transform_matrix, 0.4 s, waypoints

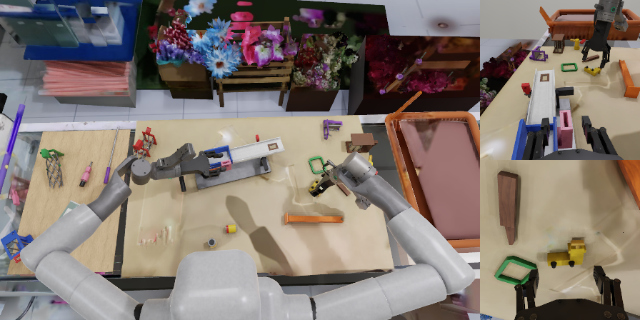R 408 -326 47, 15 21 -97, -78 62 1, 72. L 460 15 152, 21 -94 -27, -98 -22 0, 44. Camera 41 -40 1125, 40 -1 -92, -3 -100 -1
right matrix: -0.603 -0.783 0.153 0.408 -0.755 0.622 0.207 -0.326 -0.257 0.009 -0.966 0.047; gripper: 0.072
left matrix: 0.056 -0.976 0.209 0.460 -0.260 -0.217 -0.941 0.015 0.964 -0.002 -0.266 0.152; gripper: 0.044

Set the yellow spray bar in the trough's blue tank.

right matrix: -0.604 -0.782 0.154 0.409 -0.755 0.623 0.205 -0.325 -0.256 0.008 -0.967 0.041
left gripper: 0.045
